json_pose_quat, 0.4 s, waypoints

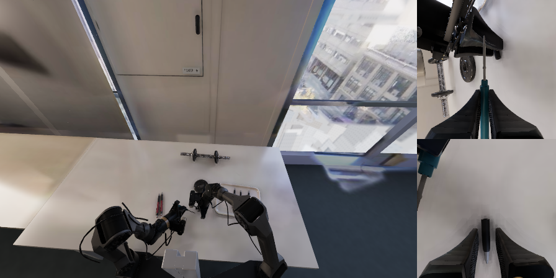R 273 22 13, -4 31 -95, 100 4 -3, 22. L 237 105 69, 71 -45 -54, -52 18 -83, 9. Camera -100 -42 952, 71 4 -71, 6 -100 1
{"right": {"position": [0.273, 0.022, 0.013], "rotation": [0.124, -0.687, -0.709, -0.099], "gripper": 0.022}, "left": {"position": [0.237, 0.105, 0.069], "rotation": [0.203, -0.473, 0.740, -0.433], "gripper": 0.009}}

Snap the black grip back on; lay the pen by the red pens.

{"right": {"position": [0.273, 0.023, 0.011], "rotation": [0.127, -0.687, -0.708, -0.106], "gripper": 0.013}, "left": {"gripper": 0.000}}
